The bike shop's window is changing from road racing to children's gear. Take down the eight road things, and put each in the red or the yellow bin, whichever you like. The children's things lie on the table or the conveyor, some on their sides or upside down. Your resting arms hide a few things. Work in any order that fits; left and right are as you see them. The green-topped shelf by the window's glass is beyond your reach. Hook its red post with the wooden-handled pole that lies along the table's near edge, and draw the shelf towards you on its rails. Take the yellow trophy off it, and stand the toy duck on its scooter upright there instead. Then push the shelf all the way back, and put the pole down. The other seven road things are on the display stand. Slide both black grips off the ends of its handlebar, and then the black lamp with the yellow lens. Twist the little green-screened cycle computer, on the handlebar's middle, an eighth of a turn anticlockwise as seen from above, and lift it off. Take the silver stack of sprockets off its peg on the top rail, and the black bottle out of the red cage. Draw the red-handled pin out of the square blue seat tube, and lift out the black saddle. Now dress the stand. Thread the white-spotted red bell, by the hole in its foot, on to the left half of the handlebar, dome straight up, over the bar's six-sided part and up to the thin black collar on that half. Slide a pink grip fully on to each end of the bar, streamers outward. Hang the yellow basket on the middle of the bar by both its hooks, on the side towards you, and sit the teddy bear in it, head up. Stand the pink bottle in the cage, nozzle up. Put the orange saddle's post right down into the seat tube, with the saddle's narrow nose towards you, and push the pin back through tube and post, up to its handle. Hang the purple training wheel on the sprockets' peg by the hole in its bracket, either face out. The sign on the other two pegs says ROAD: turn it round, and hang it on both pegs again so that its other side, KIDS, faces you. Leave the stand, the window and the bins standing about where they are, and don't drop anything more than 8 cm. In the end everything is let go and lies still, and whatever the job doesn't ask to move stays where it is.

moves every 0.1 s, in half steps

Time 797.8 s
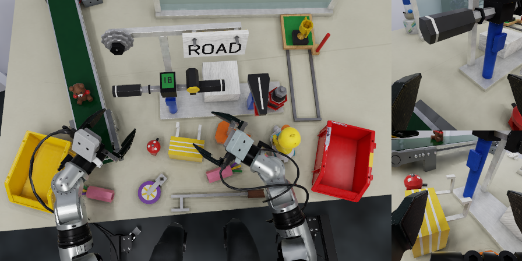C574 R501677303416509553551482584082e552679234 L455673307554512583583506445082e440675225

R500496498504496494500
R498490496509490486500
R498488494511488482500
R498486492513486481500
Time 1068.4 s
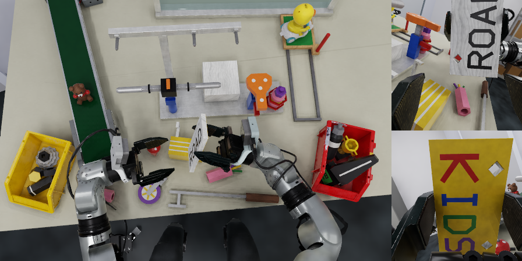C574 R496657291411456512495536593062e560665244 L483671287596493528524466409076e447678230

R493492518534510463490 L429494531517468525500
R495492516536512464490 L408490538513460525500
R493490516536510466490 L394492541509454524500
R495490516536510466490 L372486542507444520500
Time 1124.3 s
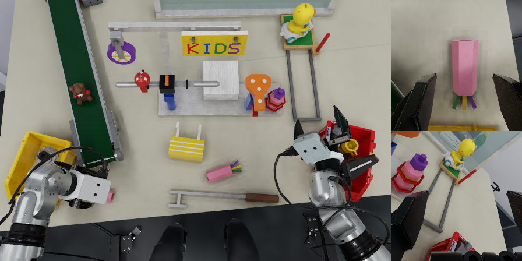C574 R563664307497517598570430514081e578651221 L439693268526596494477501403054e424644224

L486500503
L488496505
L488496505502494502500
L488496505502494502500
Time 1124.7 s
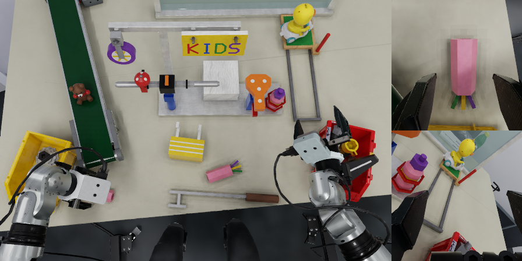C574 R563664307497517598570430514081e578651221 L438693268525597494477500403054e424644224

L490496506
L494496504
L496498502
hold
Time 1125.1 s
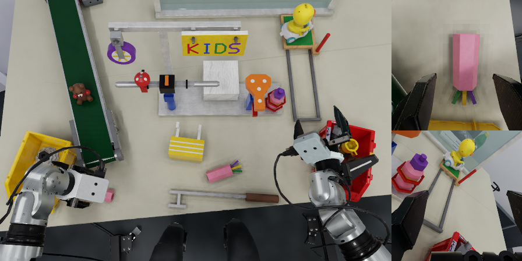C574 R563664307497517598570430514081e578651221 L437692269525597496479501402054e424644224

hold
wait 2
L504514498
L506528496
L506526496
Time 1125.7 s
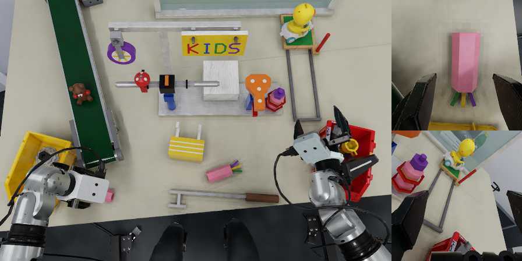C574 R563664307497517598570430514081e578651221 L437695268525597496480501402054e424645224

L508526494
L508522496
L510524496e502496506
L508518498e500492506
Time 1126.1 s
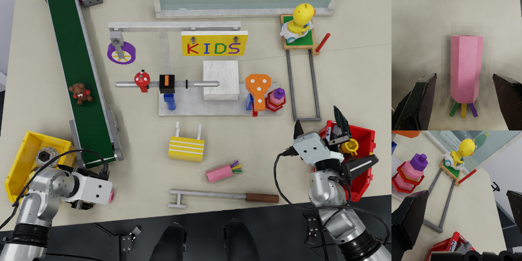C574 R563664307497517598570430514081e578651221 L437698268524597496480501402054e424646224

L506516496
L512518495
L510518498
L510520498
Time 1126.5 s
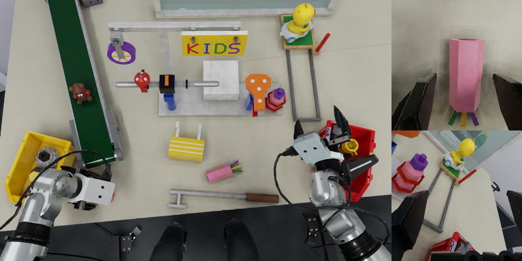C574 R563664307497517598570430514081e578651221 L438701268524597496479501402054e424645224

L506514498498502498467
L504508496498500500467
L504504496498502500479
L504504498498502500492
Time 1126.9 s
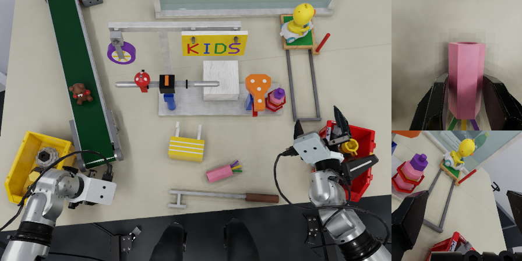C574 R563664307497517598570430514081e578651221 L439702268525597496480501402030e424646225

L502504498498502500491
L502504498500502500491
L502504496
L502502498
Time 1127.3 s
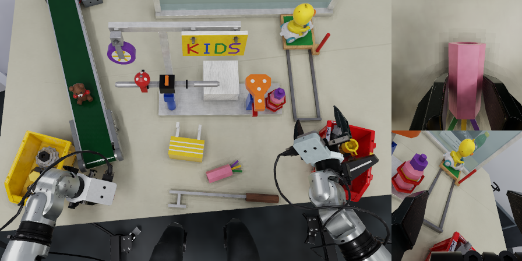C574 R563664307497517598570430514081e578651221 L439702268525597496479501402030e424646225

L502504498
L502502498
hold
L502502498
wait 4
L502502498
L500502498
L500502498
L500480498
L500456498
L504426506504500496490
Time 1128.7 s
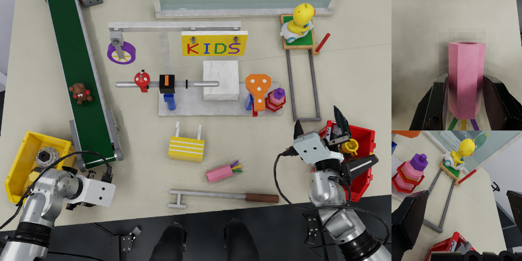C574 R563664307497517598570430514081e578651221 L438698267523597494478499402030e424644224

L511404523514502493490
L512398545528504491490
L513398561538506492490
L508416578546506492490
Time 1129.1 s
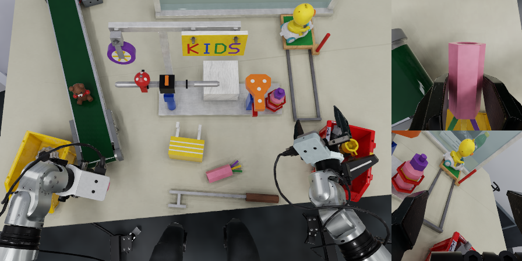C574 R563664307497517598570430514081e578651221 L440683274527596508476515404030e424639224

L504430590552502494490
L495444606558498497490e505506522
L491450616562496501490e507512530
L488452628566494499490
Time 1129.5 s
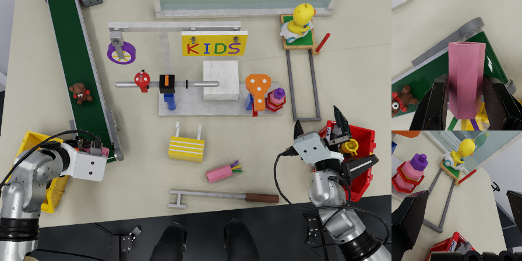C574 R563664307497517598570430514081e578651221 L441675292530587539476547415030e425641229

L488458634568490499490
L486454633566486497490
L484456625562484497490
L489460606550482492490
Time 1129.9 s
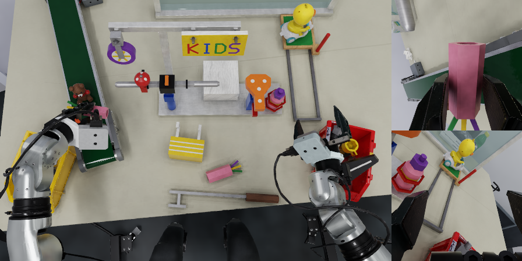C574 R563664307497517598570430514081e578651221 L440670315527566570484575436030e429647237

L492468588541482490490
L497474568531484485490
L500480554523486481490
L504482534517490485490
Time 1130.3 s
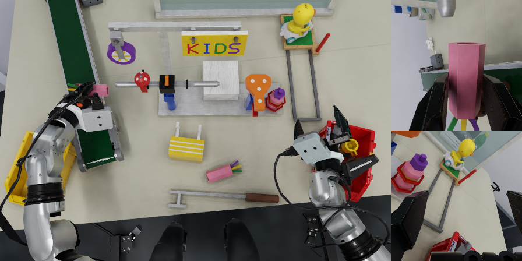C574 R563664307497517598570430514081e578651221 L440669326525552581496585447030e433650243

L511482521510494490490
L516478511508498496490
L524480507506502496490
L518482505506502498490
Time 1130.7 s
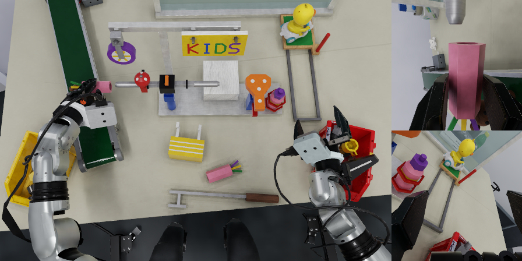C574 R563664307497517598570430514081e578651221 L442669327525550583499586449030e434651244

L512482505
L506480504
L504480504
L504480504
L504480504
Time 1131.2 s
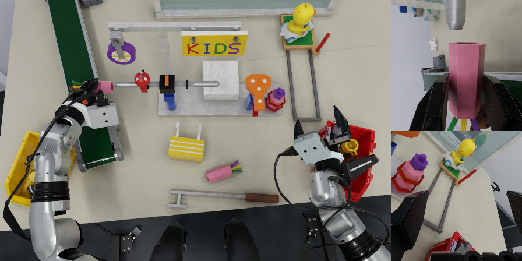C574 R563664307497517598570430514081e578651221 L442669327525550583499586449030e434651244

L504482504
L502486502
L502490502
L500494500
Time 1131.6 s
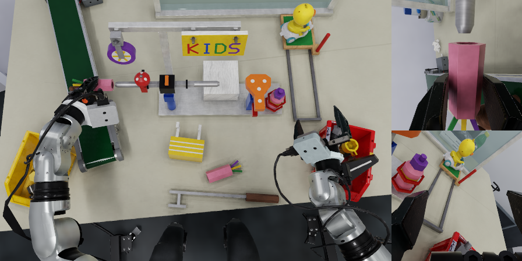C574 R563664307497517598570430514081e578651221 L443667328526548584499587451030e434651244

hold
hold
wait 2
L502500498500498498490
L506498496
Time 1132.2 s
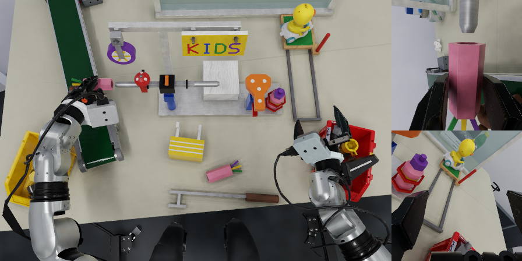C574 R563664307497517598570430514081e578651221 L443666328525547584499587451030e434651244

L508500496
L508502498
L508504498
L510506498
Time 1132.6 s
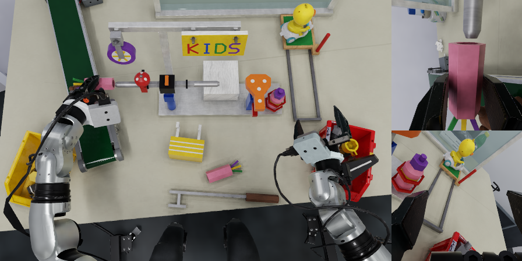C574 R563664307497517598570430514081e578651221 L444665328525547585500588452030e433651243

L512506499
L512506499
L514508499
L514510499
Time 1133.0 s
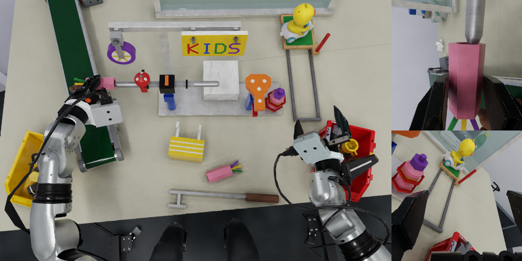C574 R563664307497517598570430514081e578651221 L445665328524547585500588452030e433651243

L514510499
L514508499
L514508497
L514508499
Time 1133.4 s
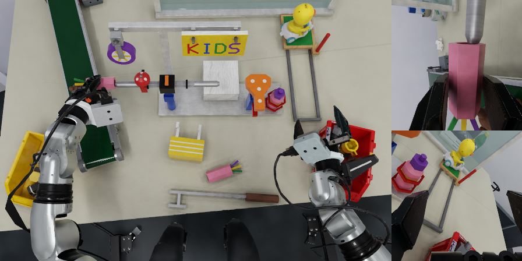C574 R563664307497517598570430514081e578651221 L445665328523547585501588452030e433651243

L514508499
L514508499
L514508499
L514508499
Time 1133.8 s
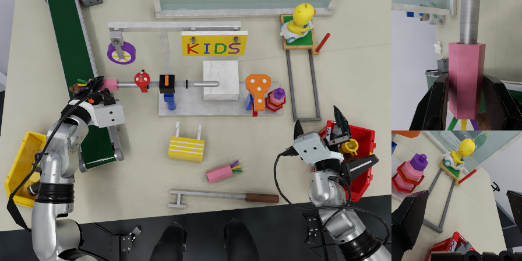C574 R563664307497517598570430514081e578651221 L447666327526547584500587451030e434652243

L502502500
L490498500
L490498500
L492498500
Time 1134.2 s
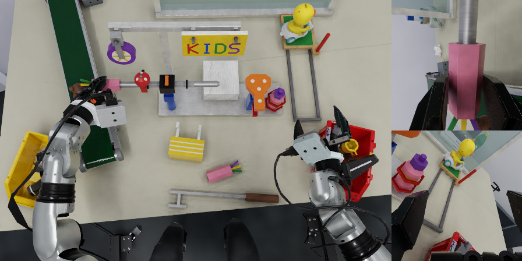C574 R563664307497517598570430514081e578651221 L448666327526547584500587451030e434652243

L492498500
L494500500
L496500500
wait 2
L506500502
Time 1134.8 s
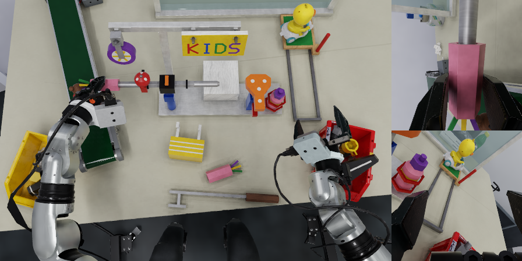C574 R563664307497517598570430514081e578651221 L447666327525548584500587451030e434652243

L516502505
L528502505
L540502504
L544500502
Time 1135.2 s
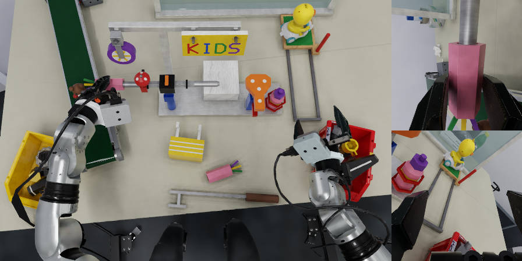C574 R563664307497517598570430514081e578651221 L450666328525548584501587451030e434653244

L542500502
L534502502
L528502501
L526502501
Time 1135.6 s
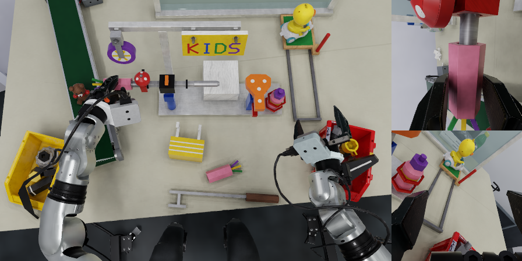C574 R563664307497517598570430514081e578651221 L455666328525547585501587451030e435653245

L530502499
L522502501
L524500501
L522502501
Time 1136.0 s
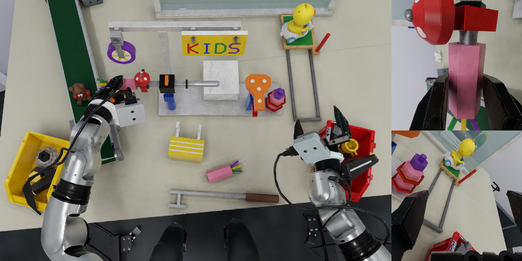C574 R563664307497517598570430514081e578651221 L457666328524547585501587451030e436654245

L522502501
L522502501
L520500501
L518502501
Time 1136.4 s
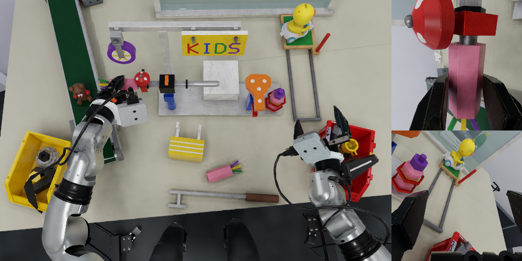C574 R563664307497517598570430514081e578651221 L458666328524548585501587451030e436654245

L516502501
L516500501
L512502501
L508502498
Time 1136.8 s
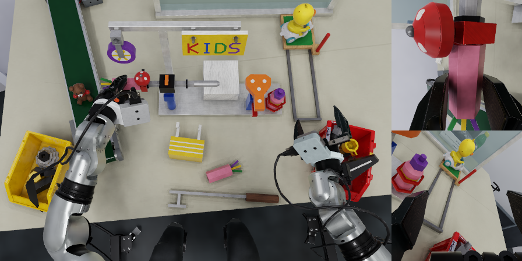C574 R563664307497517598570430514081e578651221 L459666328525547585501587451030e437654246

L504502498
L504500498
L504500498
L504502498
L504500498
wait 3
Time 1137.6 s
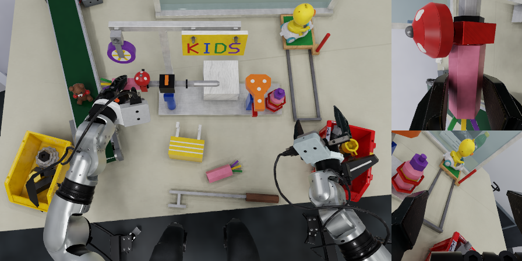C574 R563664307497517598570430514081e578651221 L459666328524547585501587451030e437654246

L500500500
L498500500
hold
hold
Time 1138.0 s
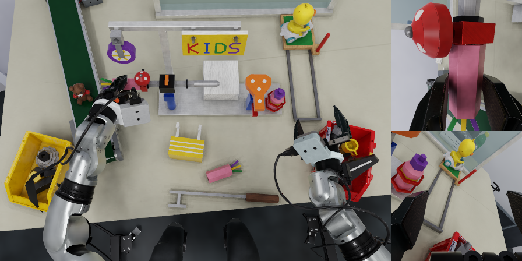C574 R563664307497517598570430514081e578651221 L459666328524547585500587451030e437654246

L498500500500500500521
L498500500500500500521
L490500502500496500515
L482500503498492500500
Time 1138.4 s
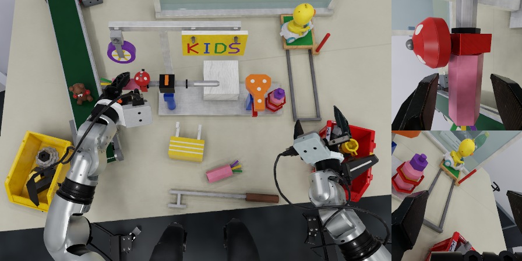C574 R563664307497517598570430514081e578651221 L461666328527547584499587451049e437655246

L484500501498494500500
L488500501
L494498502
hold
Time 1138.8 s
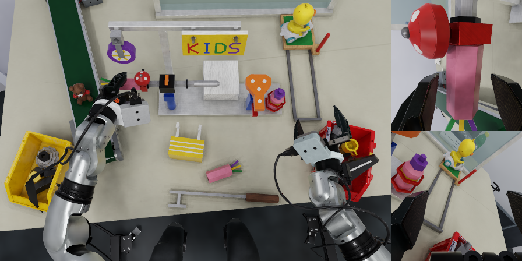C574 R563664307497517598570430514081e578651221 L459667328525548584500587450050e437654245

hold
L502496500
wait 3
R482512501492488504500 L495490482
R466526500482478507500 L490480465
